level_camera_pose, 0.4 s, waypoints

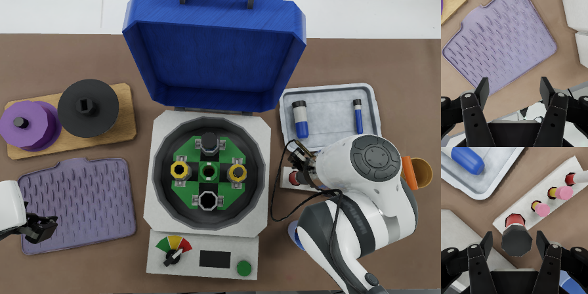R 235 739 43, 2 100 -1, 69 -2 -72, 65. L -350 579 -44, 0 100 -1, 90 0 -44, 65. Camera 851, 2 99 16, 100 -2 0
R559685261502600499569498428065 L412645239500600499590500456065

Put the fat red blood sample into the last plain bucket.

R559685259500600500569500428024 L413645239
